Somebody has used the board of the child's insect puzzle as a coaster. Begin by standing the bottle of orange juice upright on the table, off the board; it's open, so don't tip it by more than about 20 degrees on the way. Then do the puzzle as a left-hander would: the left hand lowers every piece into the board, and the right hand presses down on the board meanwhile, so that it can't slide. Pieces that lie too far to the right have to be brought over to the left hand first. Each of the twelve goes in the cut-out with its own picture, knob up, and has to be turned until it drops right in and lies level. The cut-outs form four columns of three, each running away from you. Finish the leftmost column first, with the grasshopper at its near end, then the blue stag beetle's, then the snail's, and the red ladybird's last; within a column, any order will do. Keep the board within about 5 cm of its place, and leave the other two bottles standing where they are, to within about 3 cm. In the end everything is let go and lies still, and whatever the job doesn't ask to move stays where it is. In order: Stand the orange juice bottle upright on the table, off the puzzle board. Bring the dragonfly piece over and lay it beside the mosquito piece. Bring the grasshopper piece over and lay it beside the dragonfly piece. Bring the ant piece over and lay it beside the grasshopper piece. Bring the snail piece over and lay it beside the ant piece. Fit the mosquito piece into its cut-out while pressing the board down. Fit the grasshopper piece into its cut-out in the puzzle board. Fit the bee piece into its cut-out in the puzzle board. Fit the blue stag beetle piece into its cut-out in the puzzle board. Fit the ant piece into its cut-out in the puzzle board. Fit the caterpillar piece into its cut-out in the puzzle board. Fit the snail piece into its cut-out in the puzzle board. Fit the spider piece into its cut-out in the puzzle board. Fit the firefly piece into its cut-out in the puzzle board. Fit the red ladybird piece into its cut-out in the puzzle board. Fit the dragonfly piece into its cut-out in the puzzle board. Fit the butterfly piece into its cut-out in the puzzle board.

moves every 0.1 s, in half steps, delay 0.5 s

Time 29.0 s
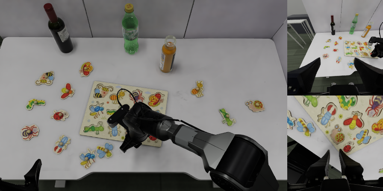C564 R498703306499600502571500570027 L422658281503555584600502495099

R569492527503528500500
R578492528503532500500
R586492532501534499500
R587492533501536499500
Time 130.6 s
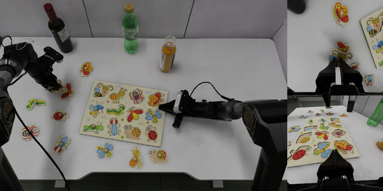C564 R516713339416547526529500596000 L418704357508600505581497441011

R508516497497502494500 L571484498499464507490
R508516497497502494500 L561488500497468506490
R508514497497502494500 L566492500497466506490
R510514498497502494500 L566494500499466507490
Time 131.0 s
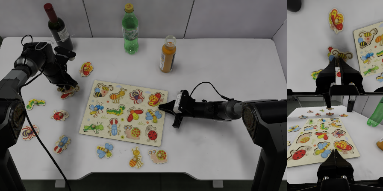C564 R516713339416547526529500596000 L430704357505600503590497457011

R508516497497502494500 L559494499499468507490
R508514497497502494500 L551504499500474506490
R508514497497502494500 L538510500500478506490
R508516497497502494500 L528514502500482506490
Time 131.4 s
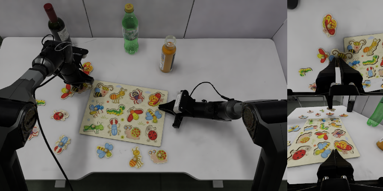C564 R516713339416547526529500596000 L442703356502600502597499474011

R508516497497502494500 L524512504503484506490
R510514498497502494500 L514504505504490504490
R508514497497502494500 L509504508503494503490
R508516497497502494500 L504506510
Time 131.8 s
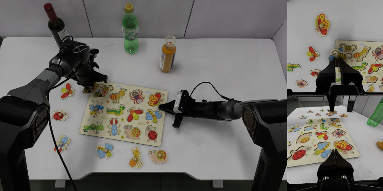C564 R516713339416547526529500596000 L452704356499600501599501490011

R510516498497502494500 L506508511
R508514497497502494500 L507506513
R508514497497502494500 L509504514507502501490
R508514497497502494500 L509504514507502501490
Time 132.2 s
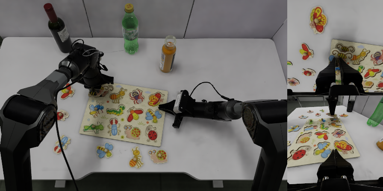C564 R516713339416547526529500596000 L456707355497600499600503498011

R508516497497502494500 L506502511
R508516497497502494500 L503500508
R508516497497502494500 L500498506
R508514497497502494500 L499496504
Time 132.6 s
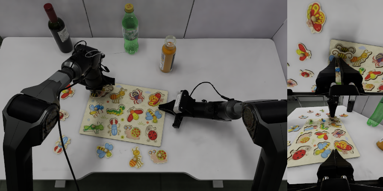C564 R516713339416547526529500596000 L457710355496600498600504498011

R508514497497502494500 L497494506
R508516497497502494500 L499494504
R508516497497502494500 L499496504
R508514497497502494500 L500496503
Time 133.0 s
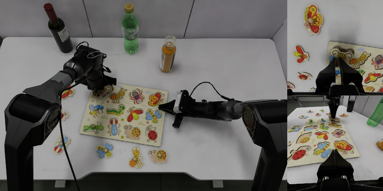C564 R516713339416547526529500596000 L458711356497600500600503498011

R508514497497502494500 L500496503
R510516498497502494500 L500496503
R508516497497502494500 L500496503
R508514497497502494500 L501496501
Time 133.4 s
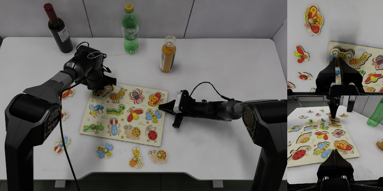C564 R516713339416547526529500596000 L458711356496600500600504498011

R508516497497502494500 L501496501
R510516498497502494500
R508514497497502494500
R508514497497502494500
R508516497497502494500
R508516497497502494500
R508514497497502494500
R508514497497502494500 L504506501497500500490
R508516497497502494500 L506516500
R508514497497502494500 L506518497
R510514498497502494500 L503522494
R508516497497502494500 L501520496
R508516497497502494500 L500518497
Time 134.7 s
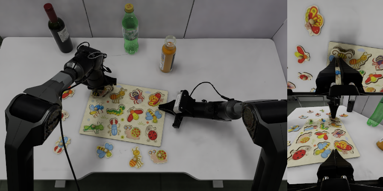C564 R516713339416547526529500596000 L458711356496600501600504498011

R508514497497502494500 L501516499
R508514497497502494500 L501516499
R508516497497502494500 L500516497
R508514497497502494500 L500516497
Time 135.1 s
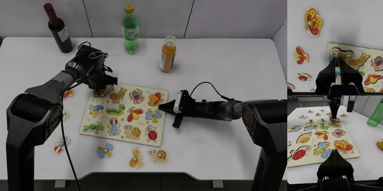C564 R516713339416547526529500596000 L459711357496600501600504497011

R508516497497502494500 L500516497
R508514497497502494500 L501516499
R508514497497502494500 L501512499
R508516497497502494500 L501508501
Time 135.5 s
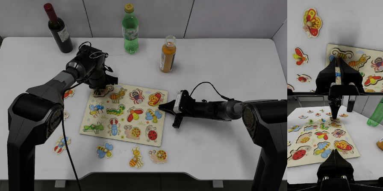C564 R516713339416547526529500596000 L459712358496600501600504497011

R508516497497502494500 L501508501501498499490
R508514497497502494500 L503506503508498497490
R508514497497502494500 L503510503513500495490
R508516497497502494500 L500510503514500494490
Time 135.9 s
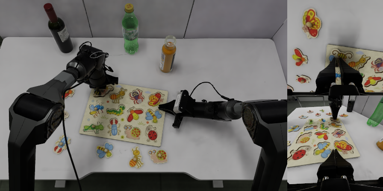C564 R516713339416547526529500596000 L459712358496600501600504497011

R508516497497502494500 L500508503515500495490
R508514497497502494500 L500508500515500495490
R508514497497502494500 L500508500510500496490
R508514497497502494500 L501506501506500497490
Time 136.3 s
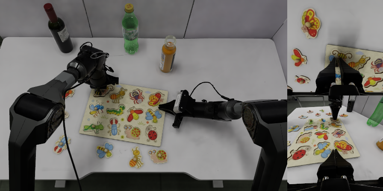C564 R516713339416547526530500596000 L460713358496600503600504498011

R508516497497500494500 L501504501
R508516497497502494500 L500504500
R508514497497502494500 L499504501
R507514498497502494500 L500504500
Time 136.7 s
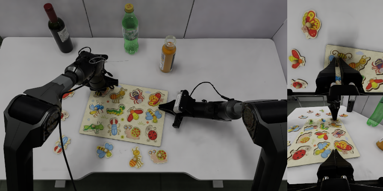C564 R516713339416547526530500596000 L460713358499599510600501498011

R508514497497502494500 L500504500
R508516497497502494500
R508516497497502494500
R508514497497500494500
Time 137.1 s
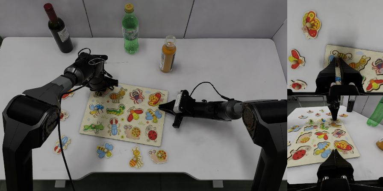C564 R516713339416547526530500596000 L460714358499599511600501498011

R508514497497500494500
R508514497497502494500
R507514498497502494500
R508514497497502494500
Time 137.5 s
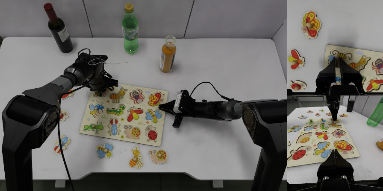C564 R516713339416547526530501595000 L460714358499599512600501498011

R508516497497500494500 L500502500500500500517
R508516497497500494500 L500502500500500500517
R508514497497502494500 L500494500500500500513
R507514498497502494500 L497484494
R507514498497502494500 L496456493
R508516497497500494500 L496428493
R508514497497500494500 L482428469494490500500
R508514497497502494500 L469444446493480499500
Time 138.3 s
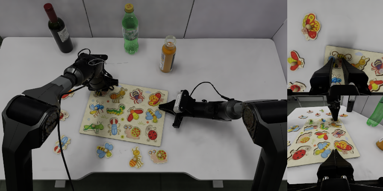C564 R516713339416547526530500595000 L460714359500599514600500498026

R507514498497502494500 L461464430491474497500
R508514497497502494500 L456484422490468496500
R508516497497500494500 L453492422490466496500
R508516497497500494500 L454496423493466496500
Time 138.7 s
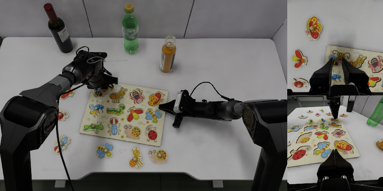C564 R516713339416547526530500595000 L460708359500599514600500498026

R508514497497502494500 L454496423493464496500
R507514498497502494500 L454496423493464496500
R508514497497502494500 L459496427496466496500
R508516497497500494500 L459496427494464497500
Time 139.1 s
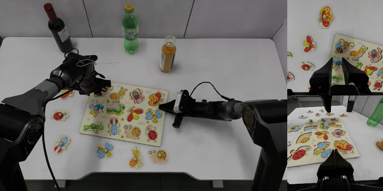C564 R516713339416547526530500595000 L454703348499600510599500510026

R508514497497500494500 L457496426494462497500
R508514497497502494500 L460496432493464496500
R507514498497502494500 L459498430493464496500
R508514497497502494500 L457500426493462496500
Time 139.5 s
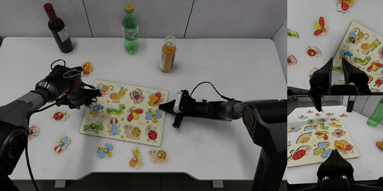C564 R516713339416547526530500595000 L446703336499600506596500528026

R508516497497502494500 L463500434494466497500
R508516497497500494500 L467502441494468497500
R508514497497500494500 L473506450496472499500
R508514497497500494500 L476508455496474499500
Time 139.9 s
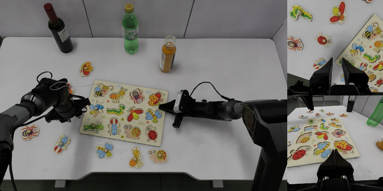C564 R516713339416547526530500595000 L439703324499600503589500545026

R507514498497502494500 L479506461496478499500
R508514497497502494500 L484504468497482497500
R507514498497502494500 L490506476497486497500
R508514497497502494500 L492510482499488499500
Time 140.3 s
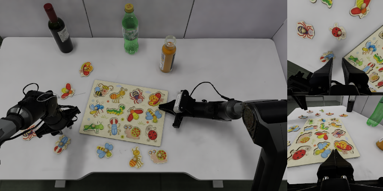C564 R516713339416547526530500595000 L433703314499600500580501560026

R508516497497502494500 L495512485497490500500
R508516497497500494500 L495512485497490500500
R508514497497500494500 L494512486497492500500
R508514497497502494500 L493514485496492499500
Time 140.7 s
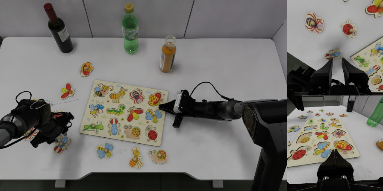C564 R516713339416547526530500595000 L429705309500600499573501568026

R508514497497502494500 L495510487496494499500
R507514498497502494500 L498506490
R508516497497500494500 L500504492
R508516497497500494500 L500502492
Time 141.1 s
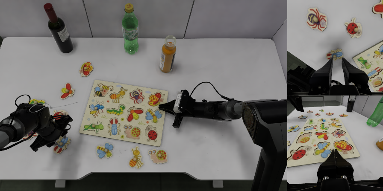C564 R516713339416547526530500595000 L428706307500600499570501571026

R508514497497502494500 L500502492
R508514497497502494500 L500502492
R507514498497502494500 L500502492
R508516497497500494500 L501502493
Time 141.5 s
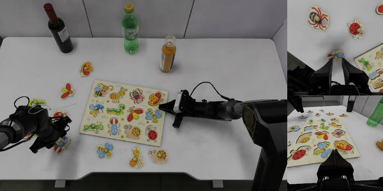C564 R516713339416547526530500595000 L428707306500600500568500573026

R508514497497502494500 L500502494
R508514497497502494500 L500502494
R508514497497502494500 L498502496
R508516497497500494500 L500500497
R508516497497500494500
R508514497497502494500
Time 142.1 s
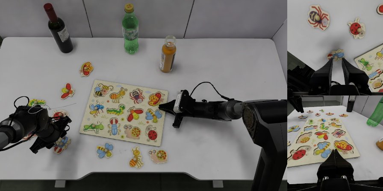C564 R516713339416547526530500595000 L428708306501600499568500573026

R507514498497502494500
R508514497497502494500
R508516497497502494500 L501516499
R508516497497500494500 L501532496500498500500
R508514497497500494500 L503540497
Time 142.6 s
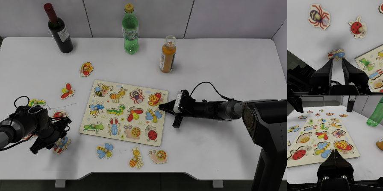C564 R516713339416547526530500595000 L428708306501600498568501573026

R508514497497502494500 L502538504
R508514497497502494500 L503528508
R508514497497502494500 L503520508
R508516497497502494500 L502510507
R508516497497500494500 L502504507
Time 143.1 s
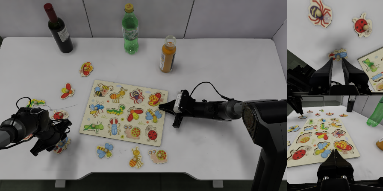C564 R516713339416547526530500595000 L427711304500600496567503574026

R507516496497500494500 L503506506
R508514497497502494500 L503506506
R507514498497502494500 L503506506503500500493
R508514497497502494500 L502504504503500500493
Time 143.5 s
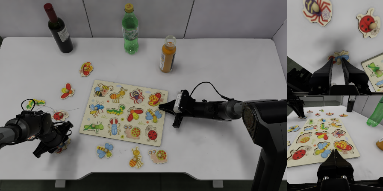C564 R516713339416547526530500595000 L427715304500600496567503574026

R508514497497500494500 L500504503503500500476
R508516497497500494500 L499504499500500500480
R508516497497502494500 L497488494499500501490
R508514497497502494500 L497472494499500501490
R508514497497502494500 L497452494499500501490
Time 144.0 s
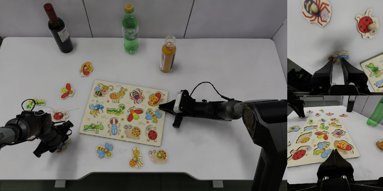C564 R516713339416547526530500595000 L428715305501600497567501574022

R508516497497502494500 L497434497
R508516497497500494500 L499430504
R508514497497500494500 L497432506
R508514497497502494500 L499452504501548501490
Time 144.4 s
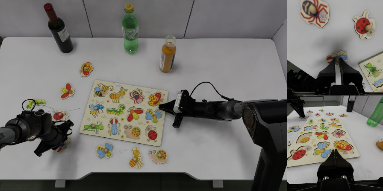C564 R516713339416547526530500595000 L428715305501600499567500575011

R507514498497502494500 L499470504501594501490
R508514497497502494500 L497482506503630500490
R508516497497500494500 L499484507504644501490
R508516497497502494500 L499484507504646501490
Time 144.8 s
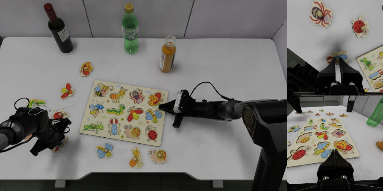C564 R516713339416547526530500595000 L428707304501600498566501575011

R508514497497502494500 L499484507506646500490
R507514498497502494500 L499486507503646500490
R508516497497500494500 L499486507503646500490
R508516497497500494500 L499486507503646500490
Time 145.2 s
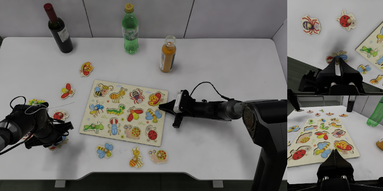C564 R516713339416547526530500595000 L428704304500600496593501537011

R508514497497502494500 L499486507503646500490
R507514498497502494500 L514486511503608500490
R508514497497502494500 L530486518501570499490
R508516497497502494500 L556488525499544501490
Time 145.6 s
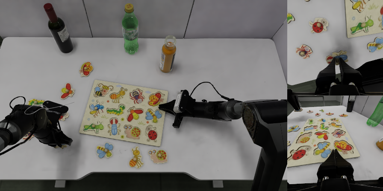C564 R516713339416547526530500595000 L428704304499600497591500458011

R508516497497500494500 L573490531496540502490
R507514496497500494500 L571490527496536502490
R508514497497502494500 L571490527494532503490
R507514498497502494500 L574490526494532503490
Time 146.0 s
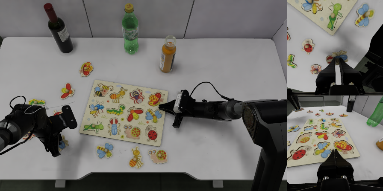C564 R516713339416547526530500595000 L429703304498600498542499409011

R508514497497502494500 L580488529494534503490
R508516497497502494500 L556488523497526503490
R508514497497500494500 L556490523496524504490
R508516497497500494500 L563492524496524504490
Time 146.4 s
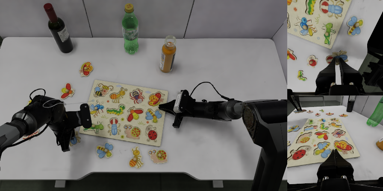C564 R516713339416547526530500595000 L440703308498600497522497402011

R508516497497502494500 L576492528494526506490
R507514498497502494500 L559490523496522504490
R508514497497502494500 L549498519496518504490
R508516497497502494500 L540504516499516504490
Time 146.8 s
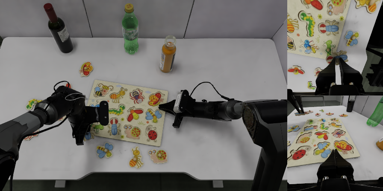C564 R516713339416547526530500595000 L452703313497600494507494400011

R508516497497500494500 L539508515499516504490
R508516497497500494500 L533506515500514503490
R508514497497502494500 L524502512500512503490
R507514498497502494500 L516502510500508503490
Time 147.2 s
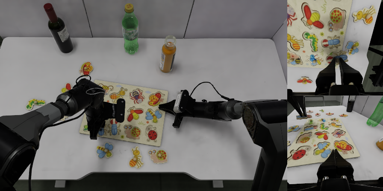C564 R516713339416547526530500595000 L463704316495599492497491400011

R508514497497502494500 L510502507500506503490
R508516497497502494500 L509504505
R508514497497500494500 L507502504
R508514497497500494500 L509502505
